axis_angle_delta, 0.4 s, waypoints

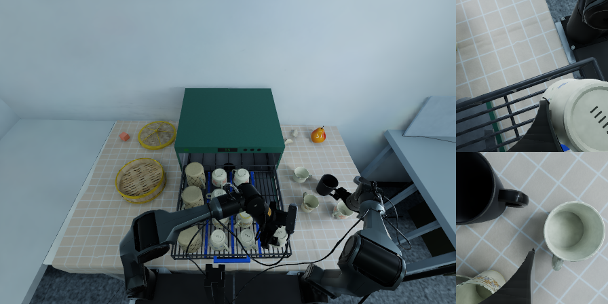R 258 -478 122, 24 -25 -94, -74 -67 -1, 85. L 118 -158 207, -15 -49 -86, -95 31 -1, 58. Camera -97 12 897, 62 0 -78, 2 -100 2

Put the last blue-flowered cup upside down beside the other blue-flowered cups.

right position: 0.6 -0.9 -4.9; rotation: 0.47 0.88 -0.05 1.1; gripper: 9.2
left position: 0.6 0.2 -3.5; rotation: -0.07 0.28 -0.96 3.5; gripper: 4.5
